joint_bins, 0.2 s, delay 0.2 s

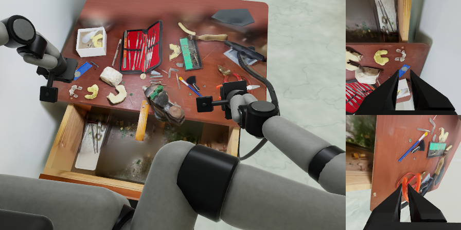R joints -7 102 -28 -140 -10 15 -22, 397 -282 71, 52 16 -84, 82 20 54, 13. L joints -92 41 -109 -84 -43 -36 -35, 408 237 83, 13 18 -98, -1 98 18, 26. Camera 30 -182 747, 40 8 -92, 12 -99 -4

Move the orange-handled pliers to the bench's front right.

134 130 124 128 123 129 129 0 128 128 128 128 128 128 128 74
